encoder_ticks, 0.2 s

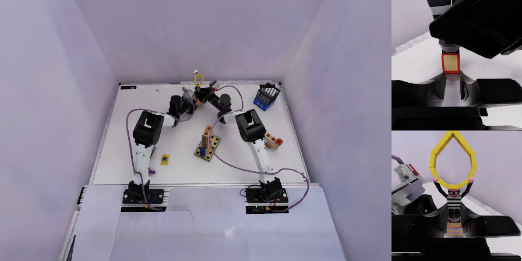R joints 23 147 96 68 -26 9, 583 29 142, 61 75 26, 77 -63 -1, 29. L joints -20 133 78 39 20 5, 552 51 49, 73 -63 -25, -65 -76 0, 31. Camera -178 27 953, 51 1 -86, 0 -100 -2
2310,3715,3145,2819,1749,2147,29,1825,3558,2935,2495,2280,2108,31

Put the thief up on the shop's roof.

2308,3725,3149,2821,1749,2149,0,1825,3557,2936,2484,2281,2109,0
